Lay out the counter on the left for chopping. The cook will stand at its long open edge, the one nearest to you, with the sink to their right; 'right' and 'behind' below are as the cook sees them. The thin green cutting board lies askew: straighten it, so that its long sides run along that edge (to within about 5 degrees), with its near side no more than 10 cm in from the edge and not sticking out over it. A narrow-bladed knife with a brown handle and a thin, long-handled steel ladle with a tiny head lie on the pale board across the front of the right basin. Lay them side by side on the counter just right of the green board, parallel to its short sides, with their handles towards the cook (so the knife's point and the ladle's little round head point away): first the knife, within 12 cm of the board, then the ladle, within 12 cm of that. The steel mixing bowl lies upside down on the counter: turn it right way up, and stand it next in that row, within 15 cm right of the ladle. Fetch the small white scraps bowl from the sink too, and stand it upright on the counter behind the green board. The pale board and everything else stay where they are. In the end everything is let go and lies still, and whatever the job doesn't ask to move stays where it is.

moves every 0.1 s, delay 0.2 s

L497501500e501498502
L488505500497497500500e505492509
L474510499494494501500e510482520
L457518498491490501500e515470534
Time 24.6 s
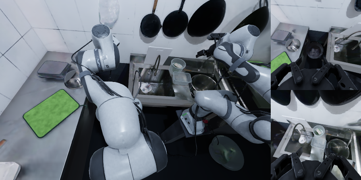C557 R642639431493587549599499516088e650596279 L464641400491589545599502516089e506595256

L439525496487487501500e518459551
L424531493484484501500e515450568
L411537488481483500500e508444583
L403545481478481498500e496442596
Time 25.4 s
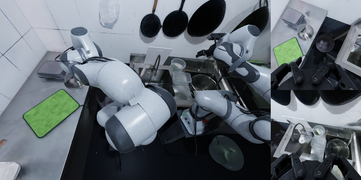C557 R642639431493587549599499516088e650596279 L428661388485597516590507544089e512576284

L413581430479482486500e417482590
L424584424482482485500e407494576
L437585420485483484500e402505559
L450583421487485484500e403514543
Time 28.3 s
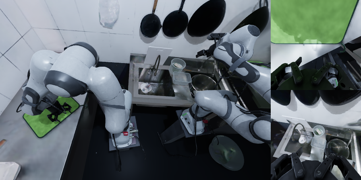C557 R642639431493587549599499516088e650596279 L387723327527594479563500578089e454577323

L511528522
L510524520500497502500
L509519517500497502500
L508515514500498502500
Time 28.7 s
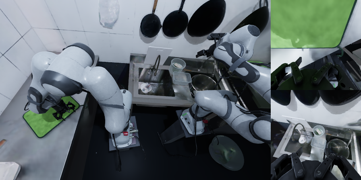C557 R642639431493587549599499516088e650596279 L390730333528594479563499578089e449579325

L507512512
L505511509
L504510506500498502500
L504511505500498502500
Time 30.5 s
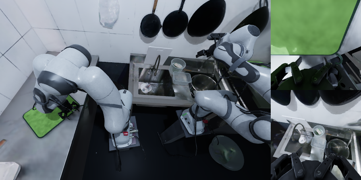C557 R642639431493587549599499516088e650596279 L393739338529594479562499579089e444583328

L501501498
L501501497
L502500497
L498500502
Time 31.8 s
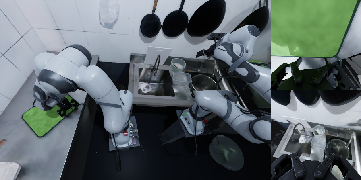C557 R642639431493587549599499516088e650596279 L388739342526594479558502582089e443585330

L484500529501491497500
L484500529502491497500
L484500528502491497500
L484501528502492497500
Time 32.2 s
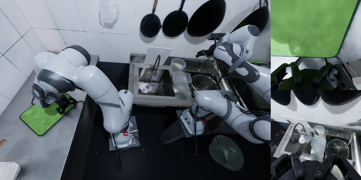C557 R642639431493587549599499516088e650596279 L384739348527594481552502585089e441587332

L484500527502492497500
L483500527502492497500
L483500527502492497500
L483500526502492497500
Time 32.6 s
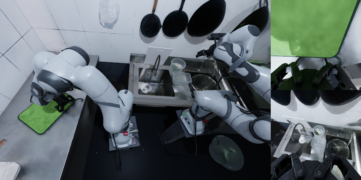C557 R642639431493587549599499516088e650596279 L380739353528594483546502589089e438590334

L484500525502492497500
L484500524502492498500
L485500523502493498500
L486500522502493497500
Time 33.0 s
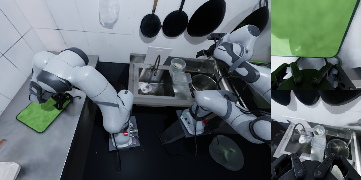C557 R642639431493587549599499516088e650596279 L375739358529594485540502591089e436593335

L486500522502493497500
L486500522502493497500
L489500519502494497500
L493500515503496497500
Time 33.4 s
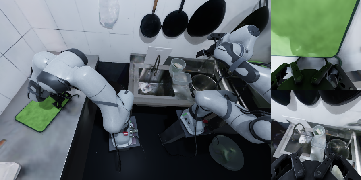C557 R642639431493587549599499516088e650596279 L372739361530594486535503593089e434595337

L498489512503497497500
L501478510503498498500
L488464506504498501500
L476452502505498504500
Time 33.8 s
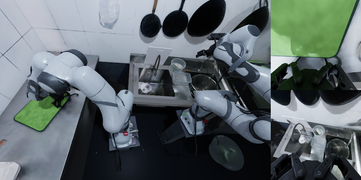C557 R642639431493587549599499516088e650596279 L370739363530594487533503594089e433596337

L464456499506499507500
L459467494506499508500
L457480491506500508500
L465491493506501506500
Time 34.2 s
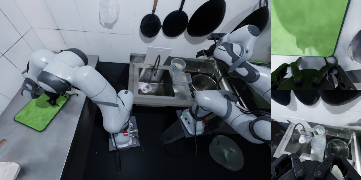C557 R642639431493587549599499516088e650596279 L362730364524596489532503595089e435594336

L463496494506502507500
L458498495506502508500
L452500495506502509500
L460500496505502507500
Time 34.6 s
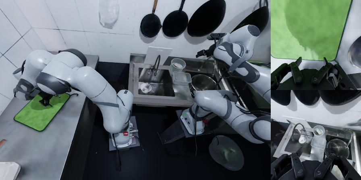C557 R642639431493587549599499516088e650596279 L351727361515599493531502595089e435593334

L458500496505502507500
L454500495506502508500
L449499494506502509500
L457500495505502507500
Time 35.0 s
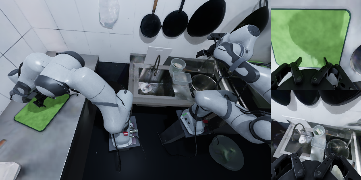C557 R642639431493587549599499516088e650596279 L339727359506600496531502595089e432596333

L456500495505502508500
L453500495506502509500
L449500495506502510500
L457500495506502508500
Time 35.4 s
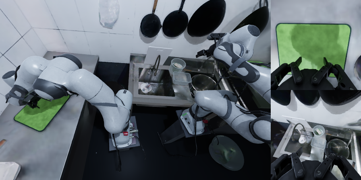C557 R642639431493587549599499516088e650596279 L327727357496600499531502595089e429599331

L456500495506501508500
L453499496506501508500
L448499496507501510500
L456499497507502508500
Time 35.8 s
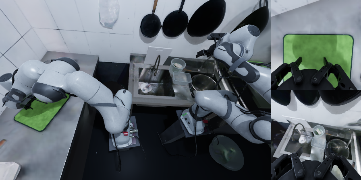C557 R642639431493587549599499516088e650596279 L315727354486599501532503595089e425603330

L455500497507502508500
L452500497507502509500
L446499497508501510500
L455499498507501508500
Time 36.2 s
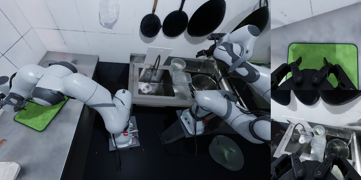C557 R642639431493587549599499516088e650596279 L304727352477597504532504595089e422609328

L453500497508501508500
L450500496508501509500
L446500496508501510500
L454501496507501509500
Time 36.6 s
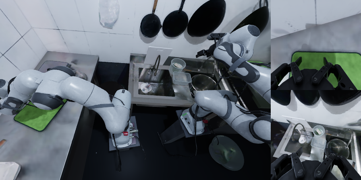C557 R642639431493587549599499516088e650596279 L292727350469595507532503595089e418615327

L464510497506501507500
L474516499506501505500
L480519501506501503500
L483518501505501502500
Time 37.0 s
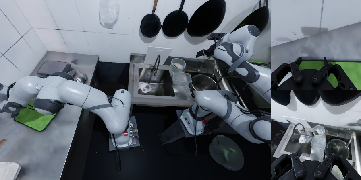C557 R642639431493587549599499516088e650596279 L282729348461592510533504594089e415624325

L485514500505501502500
L486507499505501502500
L488504499505500502500
L490503499504500502500
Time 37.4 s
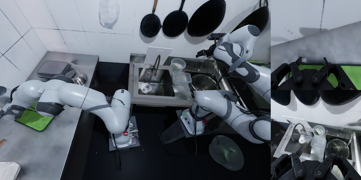C557 R642639431493587549599499516088e650596279 L280735349460591511533503594089e413631325

L491504499504500501500
L492505499504500501500
L492506499504500501500
L492503499504500501500
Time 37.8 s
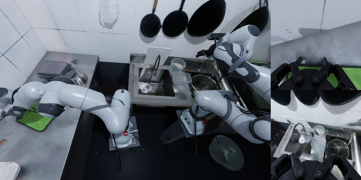C557 R642639431493587549599499516088e650596279 L279737349459591511533503594089e412633325

L492500499504501501500
L494500499504501500500
L494500499504501500500
L495500499504500500500
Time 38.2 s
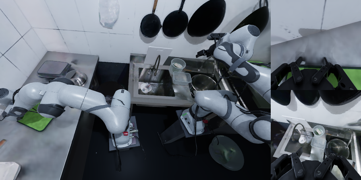C557 R642639431493587549599499516088e650596279 L278739349459590511533503594089e412635325

L495500499504500500500
L495500499504500500500
L495500499504500500500
L495500499504500500500
L495500499504500500500
L495500499504500500500
L496500498503500500500
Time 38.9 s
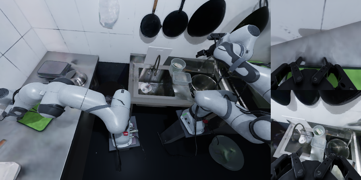C557 R642639431493587549599499516088e650596279 L278739349459590512533503594089e412635325

L497500498
hold
hold
hold
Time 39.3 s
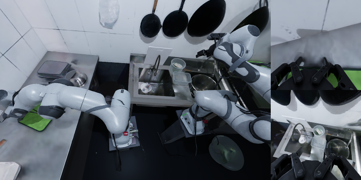C557 R642639431493587549599499516088e650596279 L277739348458590514533501594089e412636324

hold
hold
hold
L506499499
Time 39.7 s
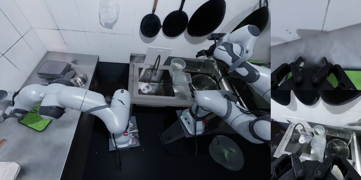C557 R642639431493587549599499516088e650596279 L277739348458590514533500594089e412637324

L511499497
L515499495
L520499493500499499500
L525499490500498499500
L529499487500497499500
L533499485499495498500
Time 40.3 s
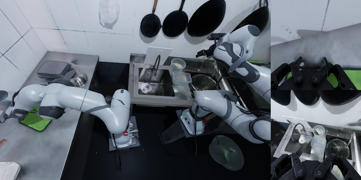C557 R642639431493587549599499516088e650596279 L277739348458589515533500594089e412635323

L536499483499494498500
L538499481499493498500
L539500478499491497500
L540500477499491497500
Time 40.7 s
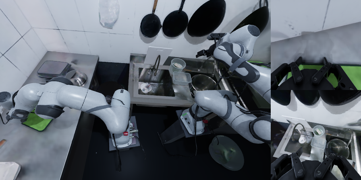C557 R642639431493587549599499516088e650596279 L281739346456589514531500595089e413630322

L541500476499490497500
L542500476499490497500
L543500476499490497500
L544500477498490497500
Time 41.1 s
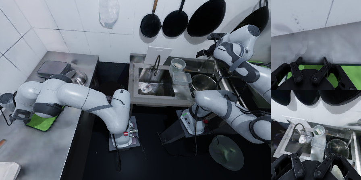C557 R642639431493587549599499516088e650596279 L286739342456589512525499597089e414624322

L544500478498489497500
L544500479498489497500
L544500480499490497500
L544500480499490498500
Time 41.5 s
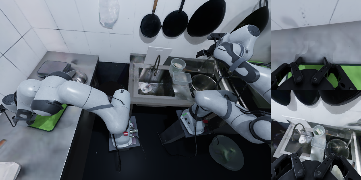C557 R642639431493587549599499516088e650596279 L293739338455589509519499598089e416619322

L543500480499490498500
L543500481499490498500
L542500482499491497500
L541500483499491497500
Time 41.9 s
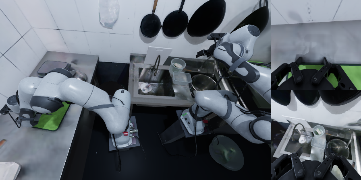C557 R642639431493587549599499516088e650596279 L299739335455589506512499599089e418614323

L540500484499491497500
L539500484499491498500
L539500485499491498500
L534500487499493498500
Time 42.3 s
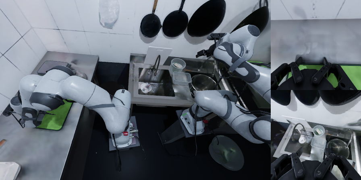C557 R642639431493587549599499516088e650596279 L304739332455589504507499600089e420610325

L529500489499494498500
L523492490499495498500
L519484491499496498500
L517463492499496498500
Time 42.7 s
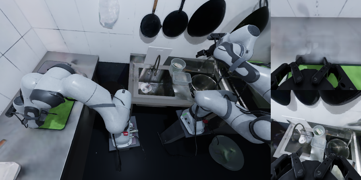C557 R642639431493587549599499516088e650596279 L308739331455589502504499600089e422608326

L515443493500497498500
L514426493500497499500
L515417493500496499500
L518438492500496498500
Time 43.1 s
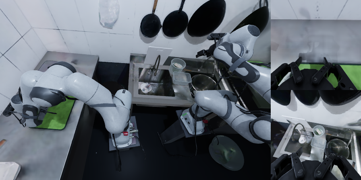C557 R642639431493587549599499516088e650596279 L308732331455589502503500600089e424604326

L520462493500497498500
L521484493499497498500
L519497493499497498500
L517499493499497498500
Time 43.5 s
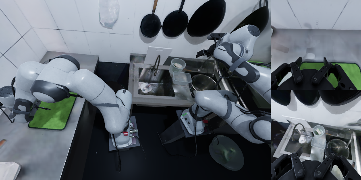C557 R642639431493587549599499516088e650596279 L307714331455589502503499600089e432594326

L514497493499497499500
L512495493499497499500
L511494492499497499500
L511494492499497499500
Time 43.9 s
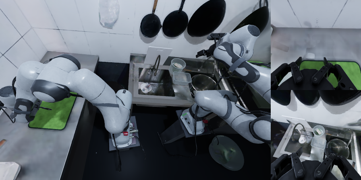C557 R642639431493587549599499516088e650596279 L309715331456590502503499600089e432594326

L511494492499497499500
L511494493499497499500
L511494493499497499500
L511494494
L511494495
L510494495
L510494495
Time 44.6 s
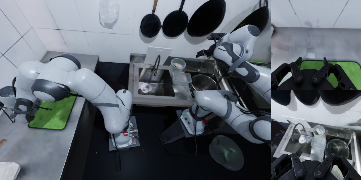C557 R642639431493587549599499516088e650596279 L309715330456590501502500600089e433593326

L510494496
L510494496
L510494496
L510494496
L510494495
L509495496
L507496497
L505497498
L503499498
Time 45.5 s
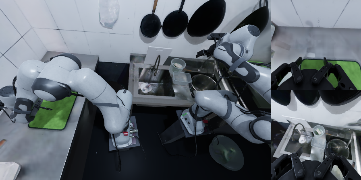C557 R642639431493587549599499516088e650596279 L311714329456590501501500600089e434592326

L502499499
L502499499
L502499499
L502499498
L502499498
L502499498
L502499498
L502499499
L502499499
hold
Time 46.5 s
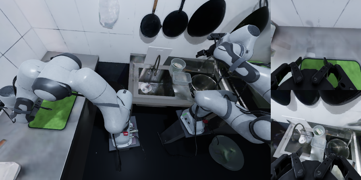C557 R642639431493587549599499516088e650596279 L311714329457590500501500600089e434592326

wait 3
L499500507501500500500e500501502
L498503528503500497500e497504507
L498506559505499493500e495509516
L498508594506499489500e491516526
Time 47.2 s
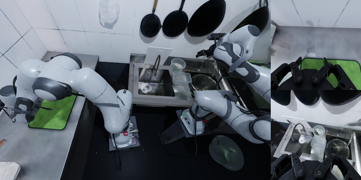C557 R642639431493587549599499516088e650596279 L312714330457590500501500600089e435592327

L501510625507499486500e488523536
L507512644506498484500e486531543
L502514605504498488500e485530533
L509516606502497487500e484535536
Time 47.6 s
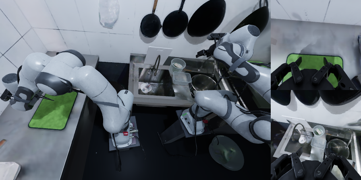C557 R642639431493587549599499516088e650596279 L317714356469595505499494600089e435593333

L520516607500496486500e486538538
L533513618499495484500e489541542
L542509621497495485500e492542545
L543507609496495487500e495541543
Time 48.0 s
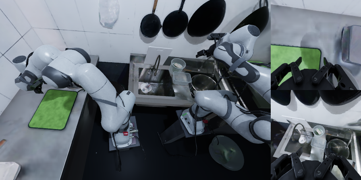C557 R642639431493587549599499516088e650596279 L326716390484599505495494600089e435598345

L535507585496496490500e495538535
L519508556498497493500e493533524
L502510529500498496500e490526513
L491510513
